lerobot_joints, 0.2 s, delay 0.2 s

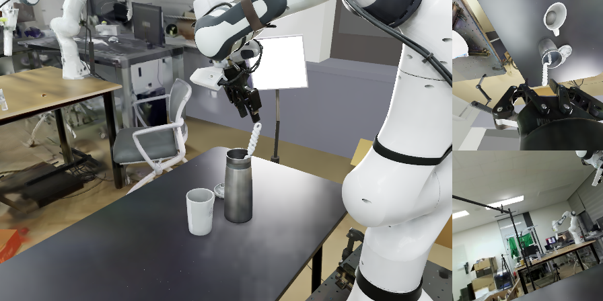R joints -20 0 11 -117 -19 107 103, 491 -159 376, -18 -29 -94, 95 -29 -9, 60. Camera -163 629 757, 62 -66 -43, -73 -69 0
{"j1.pos": -20.3, "j2.pos": -0.4, "j3.pos": 10.9, "j4.pos": -117.1, "j5.pos": -19.0, "j6.pos": 107.4, "j7.pos": 102.8, "grip.pos": 68}

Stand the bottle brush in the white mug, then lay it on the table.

{"j1.pos": -20.7, "j2.pos": 6.8, "j3.pos": 10.7, "j4.pos": -111.3, "j5.pos": -23.5, "j6.pos": 107.8, "j7.pos": 121.1, "grip.pos": 67}
